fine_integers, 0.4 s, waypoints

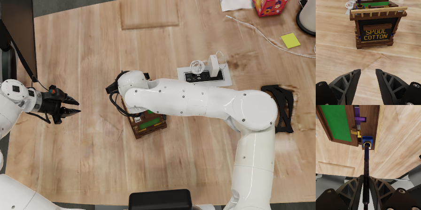R 519 96 290, 61 20 -77, -31 95 0, 9. L 459 290 190, 13 -63 -76, -98 -20 0, 26. Camera 16 -1 1169, 40 -2 -91, -7 -100 -1
51927,9648,28988,-3825,24236,1373,944,45894,28984,18987,20196,-16415,7396,2619

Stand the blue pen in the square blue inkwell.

51786,9715,28089,-3872,24215,1371,0,45887,28991,18991,20193,-16423,7387,2624
